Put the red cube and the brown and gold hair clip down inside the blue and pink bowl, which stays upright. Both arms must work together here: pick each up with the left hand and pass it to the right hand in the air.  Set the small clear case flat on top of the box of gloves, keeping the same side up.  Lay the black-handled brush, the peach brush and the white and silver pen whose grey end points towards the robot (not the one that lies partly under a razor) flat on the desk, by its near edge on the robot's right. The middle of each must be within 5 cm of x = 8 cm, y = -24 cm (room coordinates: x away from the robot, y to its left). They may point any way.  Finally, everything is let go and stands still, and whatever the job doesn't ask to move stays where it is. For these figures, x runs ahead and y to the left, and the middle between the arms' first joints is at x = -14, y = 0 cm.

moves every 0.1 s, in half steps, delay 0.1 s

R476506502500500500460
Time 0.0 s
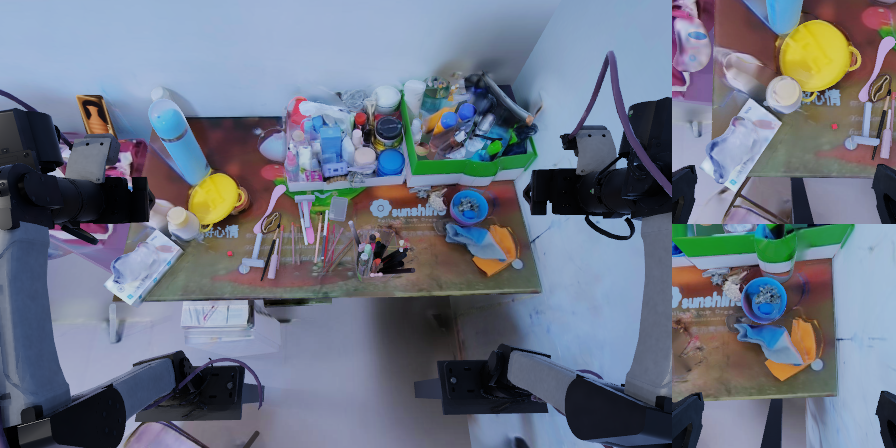C565 R591637327501588547600500499090 L410638324494588547600504505090

R450512503500500502460
R426520505500502502460
R420518505502506502466
R421514507506510500475
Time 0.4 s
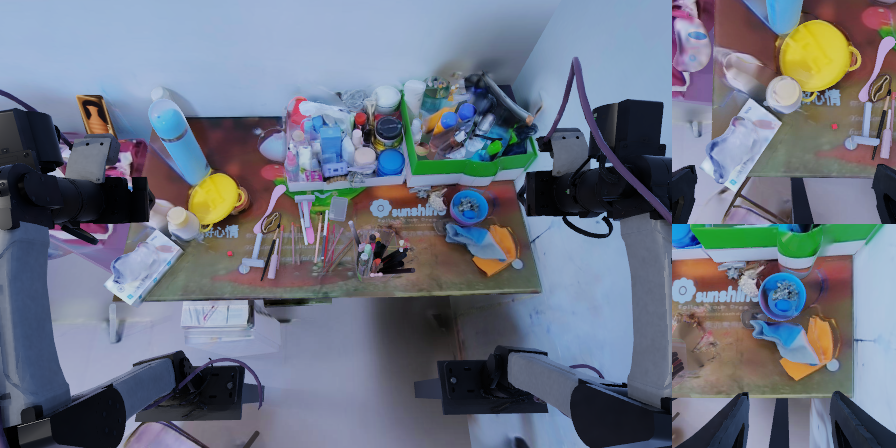C565 R580641328497589545600501503025 L410638324494588547600504505090

R451506507506512500491
R453506511506514500500
R447506513506514500500
R427514515504512500500
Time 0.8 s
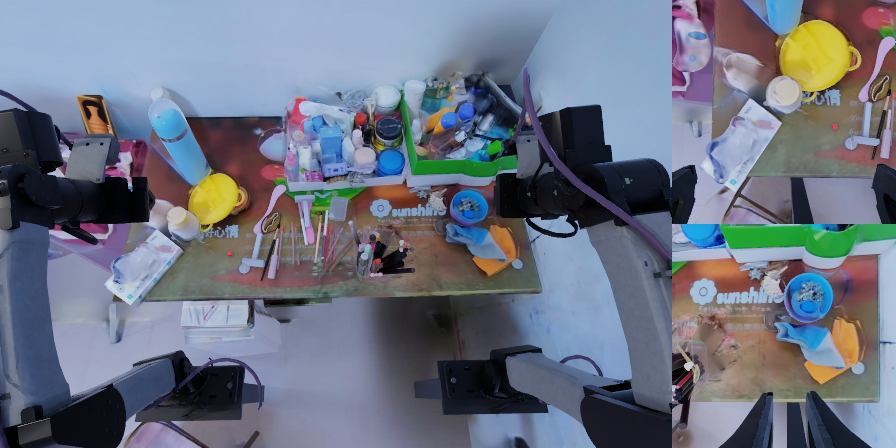C565 R569643329498589546600502502016 L410638324494588547600504505090

R445516514502512500500
R451520517502514498500
R447518517504514496500
R427520517504510496500
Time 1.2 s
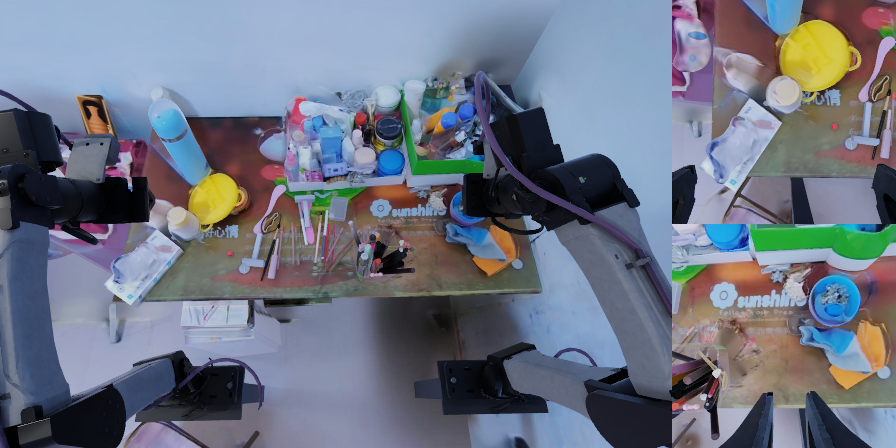C565 R559646330498589546600502501016 L410638324494588547600504505090

R447516517504510498500
R449514519506512498500
R445512518508512499500
R427516519508510497500
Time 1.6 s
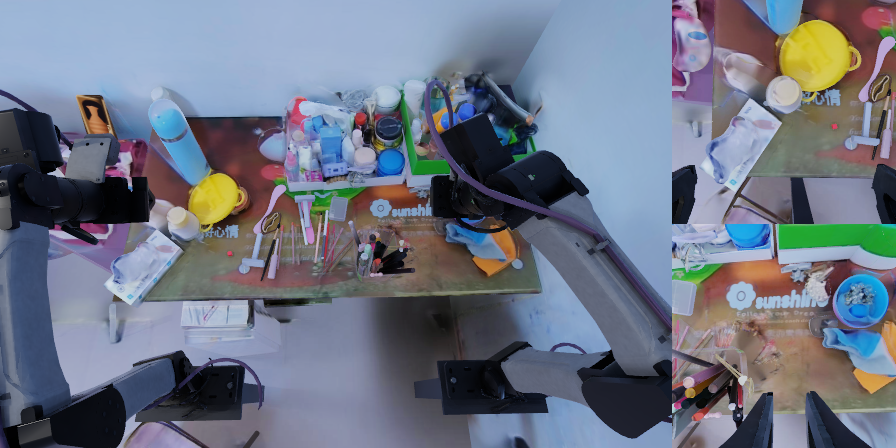C565 R549650331499589546600501500016 L410638324494588547600504505090

R443510518508510499500
R445504520510512499500
R441502520512512499500
R424508521510510499500
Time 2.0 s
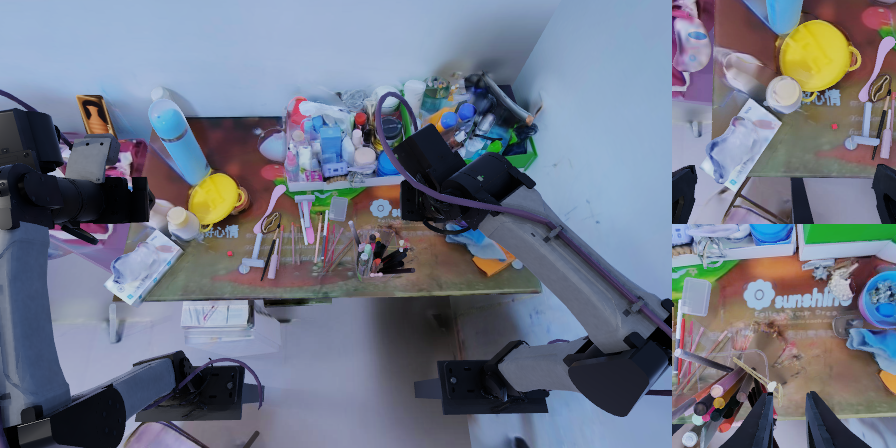C565 R538654332501589545600499499016 L410638324494588547600504505090

R445508516508508499500
R447510517508510499500
R443510514510510497500
R425518515510508497500
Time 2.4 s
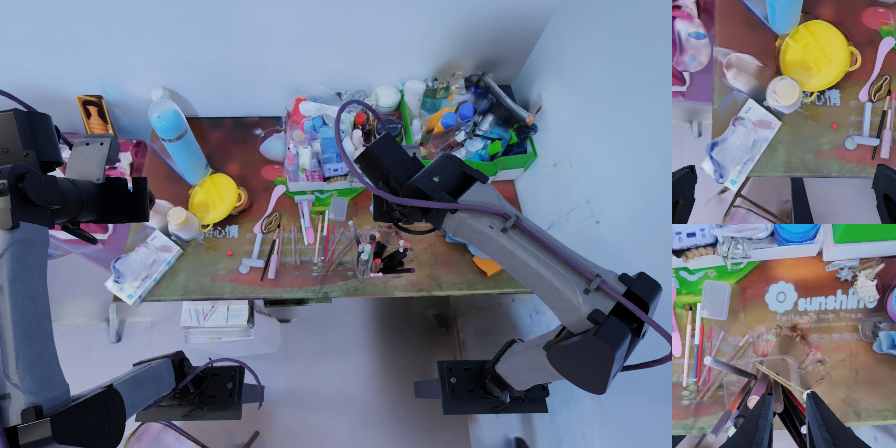C565 R527658334503589546600498498016 L410638324494588547600504505090

R443516512508508497500
R449520511508510499500
R447518511510510499500
R431526510510508499500
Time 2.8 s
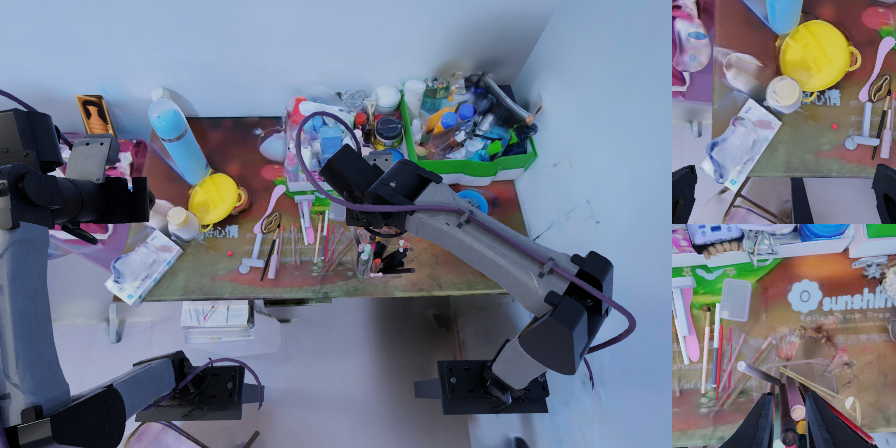C565 R517664334505588547600497496016 L410638324494588547600504505090

R443520506508506499500
R448528505508508499500
R450528505508508501500
R438538504510508501500
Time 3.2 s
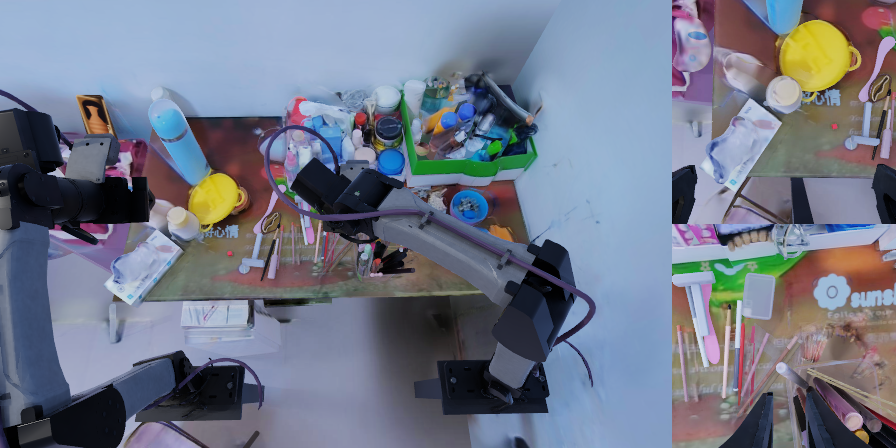C565 R507670334505588547600496495016 L410638324494588547600504505090

R450530505508506501500
R454536503508508501500
R454540503508508503500
R446550500508508503500
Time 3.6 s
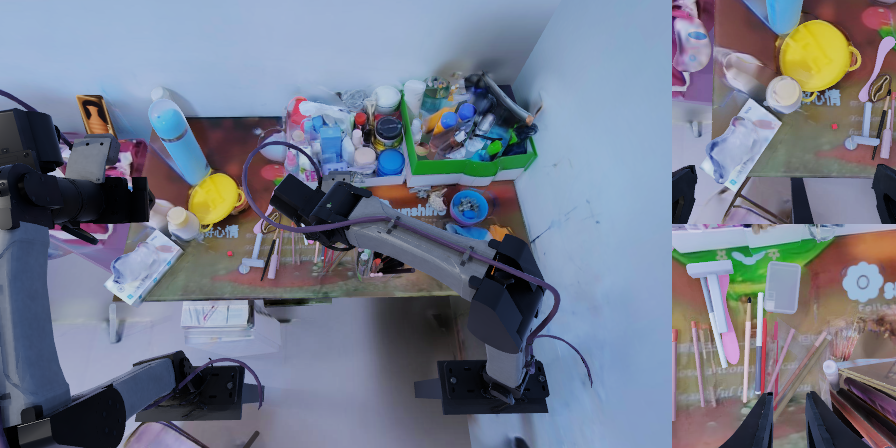C565 R499678333506588547600497494016 L410638324494588547600504505090

R458542499506506500500
R464548500506506502500
R470550502508506503500
R470564500508506503500
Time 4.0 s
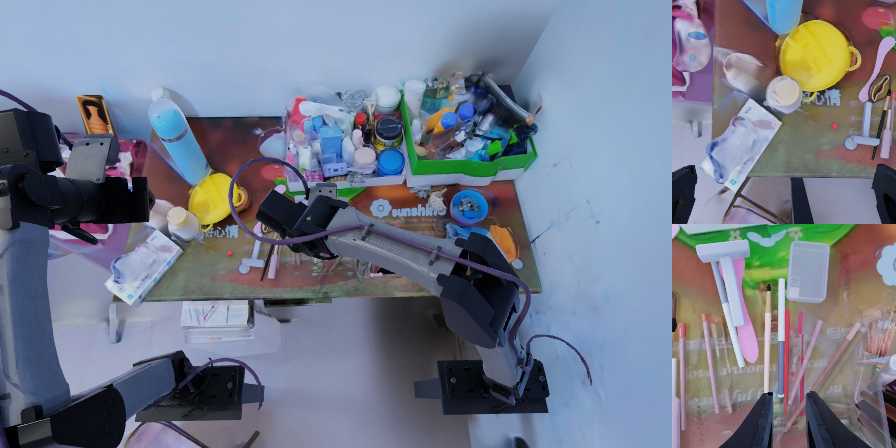C565 R491687332504588548600500492016 L410638324494588547600504505090

R478564495504506498500
R490564495504504496500
R498552500504504498500
R504546502504504498500
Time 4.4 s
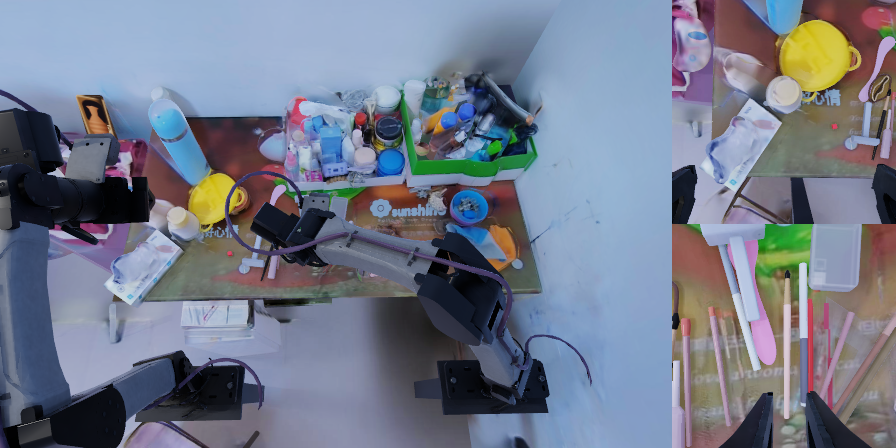C565 R488695331504588548600501491016 L410638324494588547600504505090

R502544502504504496500
R502540502504502496500
R504536500504502494500
R506530498502502494500
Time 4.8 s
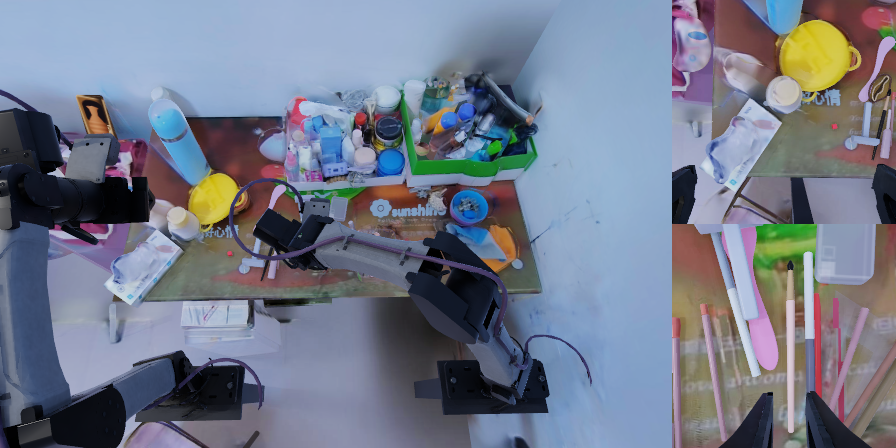C565 R488701332503588548599502490016 L410638324494588547600504505090

R506528500502502494500
R508530499502502494500
R510532497503502492500
R510528497503502492500
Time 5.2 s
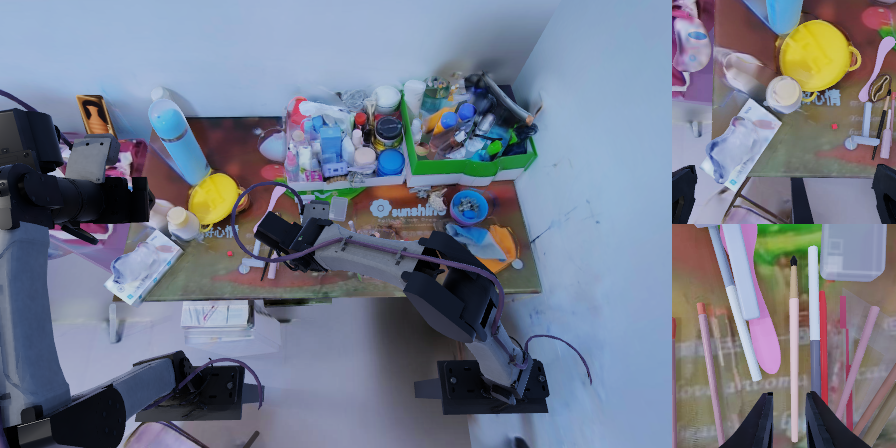C565 R488703332502587549599503490016 L410638324494588547600504505090

R510520497503502492500
R510514497503502492500
R510512497503502492500
R510512497503502492500
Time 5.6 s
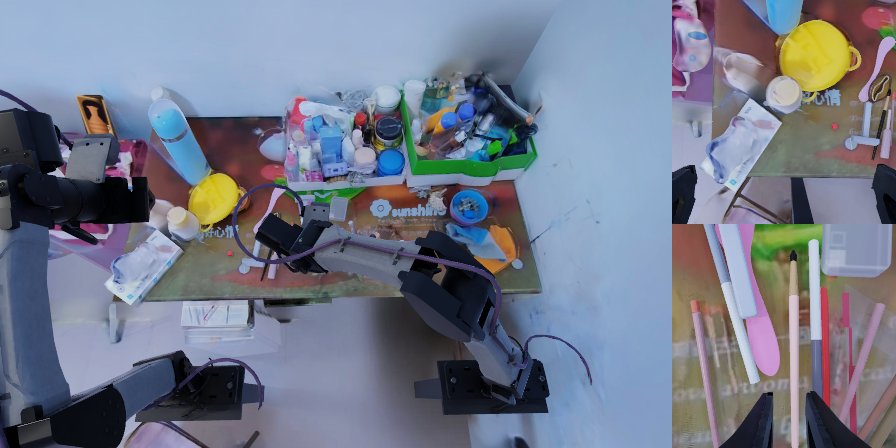C565 R487705332502587549599504490016 L410638324494588547600504505090

R510512497503502492500
R510512497503500492500
R512512497503500492500
R512512497503500490500
R512510497501500490500
R510508497503500490500
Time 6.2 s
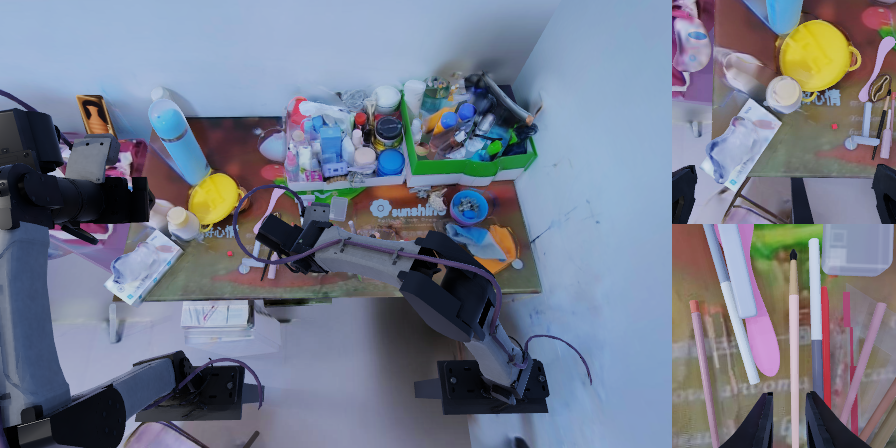C565 R487705332502587549599504490016 L410638324494588547600504505090

R510508497503500492500
R510508497503500492500
R510508497503500490500
R512508497501500490500
R512508497501500490500
R512508497501500490500
R512508497501500490500
R512508497501500490500
R510508497503500492500
R506504498502500494500
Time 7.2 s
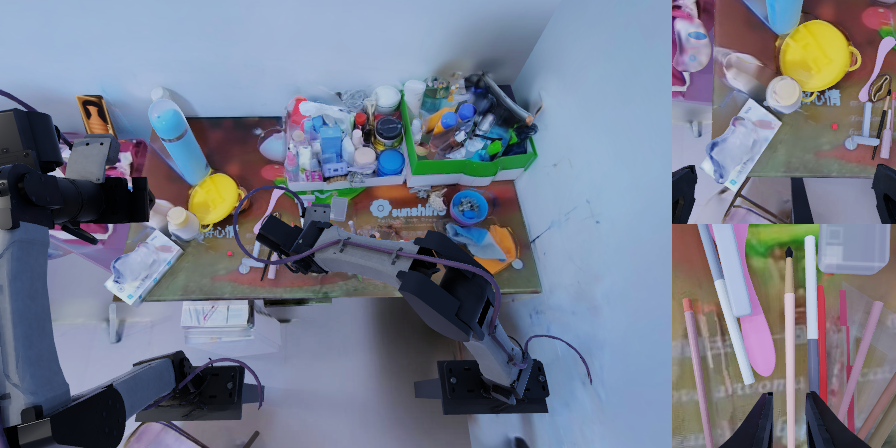C565 R488706332504587549599502489016 L410638324494588547600504505090

hold
hold
hold
R500506500
R496512500
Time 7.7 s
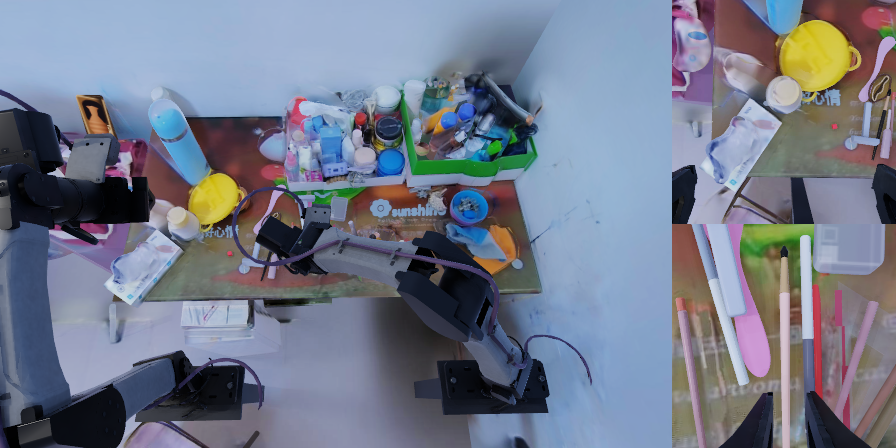C565 R489706332505587549599500489016 L410638324494588547600504505090

R496512500
R494512502
R492510503
R490508505
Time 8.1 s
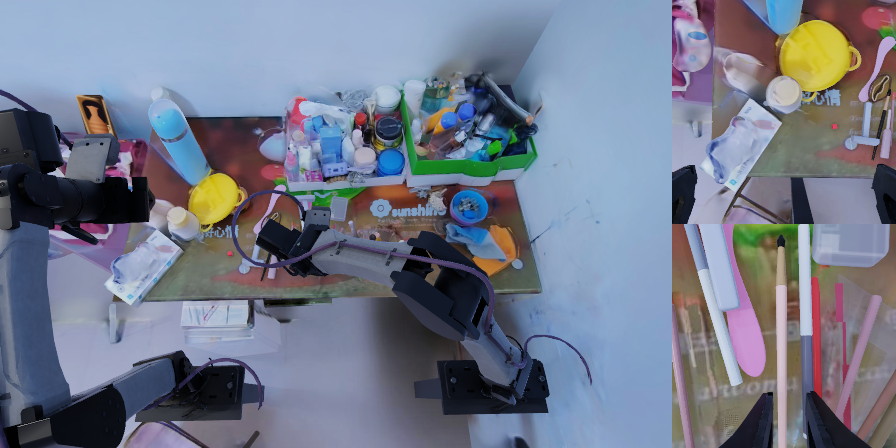C565 R489709331507587549599498490016 L410638324494588547600504505090

R490510505
R492510505
R492510503
R492510503
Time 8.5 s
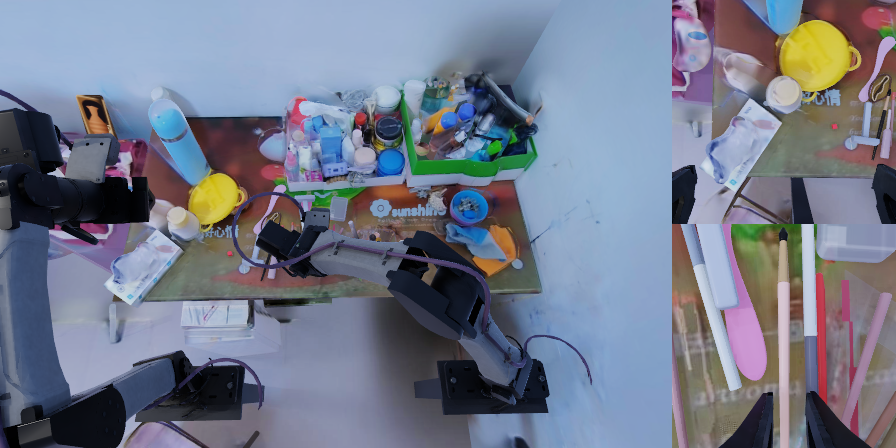C565 R489711331507587549599498490016 L410638324494588547600504505090

R494512502
R496516502
R498516500
R500516500
